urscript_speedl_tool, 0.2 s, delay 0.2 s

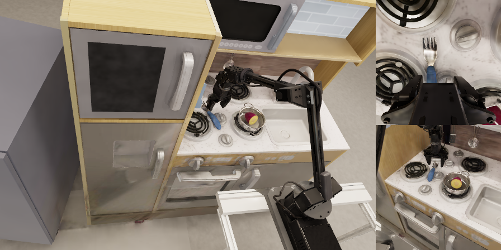R 268 717 660, 0 100 1, 89 0 46, 46. Camera 767, 18 78 60, 97 -22 0

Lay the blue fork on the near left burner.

speedl(in_tool([0.004, 0.000, -0.005, 0.00, 0.00, 0.00]), a=5)
rq_move(28)
